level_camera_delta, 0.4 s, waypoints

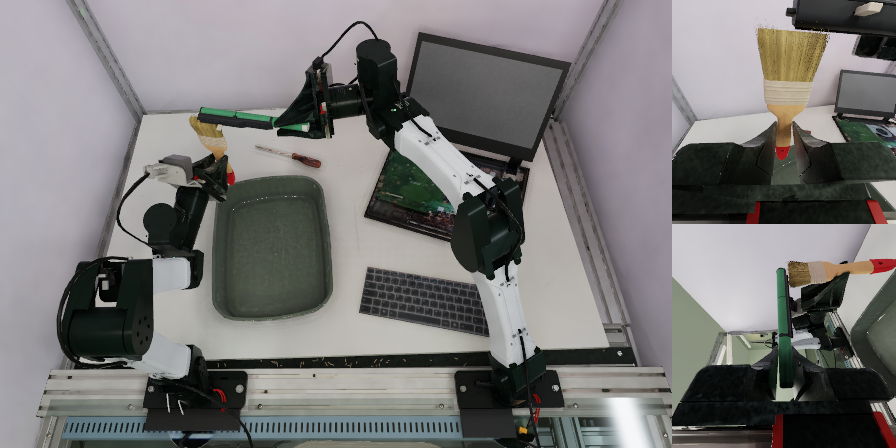R -114 601 562, -99 5 -12, 5 100 -4, 18. L -264 723 590, 25 -27 93, 95 -10 -28, 24. Camera 958, -3 86 51, 100 3 0

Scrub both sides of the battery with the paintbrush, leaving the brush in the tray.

R500500500500500500482 L510493501502503500476
